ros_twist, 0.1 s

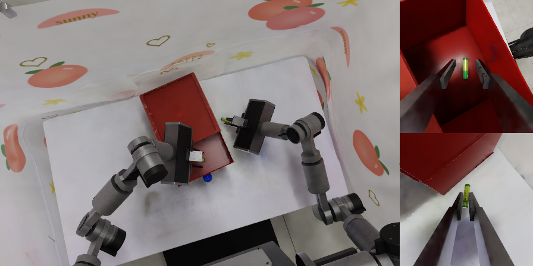R 424 -173 52, 35 41 -84, 78 -62 2, 10. L 334 -39 185, -23 -39 -89, -92 38 7, 34. Camera 323 -36 1309, 8 -3 -100, -32 -95 0

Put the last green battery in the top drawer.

right_twist: {linear: {x: 0.000, y: 0.000, z: 0.000}, angular: {x: 0.00, y: 0.00, z: 0.00}}
right_gripper: {position: 0.000}
left_twist: {linear: {x: 0.004, y: 0.020, z: 0.043}, angular: {x: -0.27, y: 0.07, z: 0.10}}
left_gripper: {position: 0.035}
